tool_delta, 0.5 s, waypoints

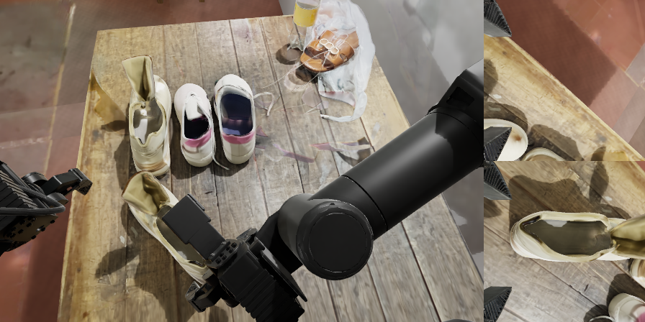R -36 595 108, -24 94 25, 69 -2 72, 102. L -323 539 181, -25 94 24, 68 -1 74, 105. Camera 714, 0 89 46, 100 0 0

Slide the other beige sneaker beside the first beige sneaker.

R515546453497508500506 L456527480500500501496
